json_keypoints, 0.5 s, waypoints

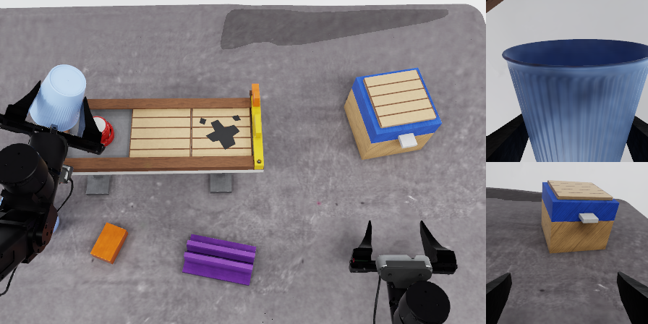R 237 -332 112, 97 -13 -21, -11 -99 10, 88. L 461 241 223, 99 -10 -2, 10 87 49, 72. Camera -13 -14 928, 43 -6 -90, -6 -100 4
{"right": {"points": [120.2, -316.7, 136.9, 242.3, -278.4, 106.3, 230.9, -385.0, 117.4]}, "left": {"points": [341.2, 253.7, 225.8, 465.3, 281.0, 245.3, 455.7, 201.2, 200.5]}}

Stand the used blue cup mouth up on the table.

{"left": {"points": [360.6, 320.6, 235.5, 478.2, 296.0, 274.8, 475.0, 283.5, 196.5]}}
